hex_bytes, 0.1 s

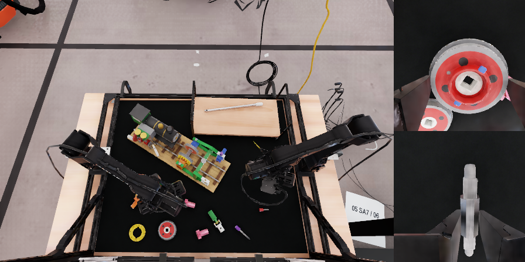R 279 976 222, 5 99 -9, -94 7 32, 16. L -130 974 141, 12 99 4, 90 -13 43, 68. Camera 1043, -1 91 41, 100 1 0

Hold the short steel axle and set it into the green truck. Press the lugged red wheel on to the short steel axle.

81E80E7E283782F84BFFF7E68407E77B27EE8234EC
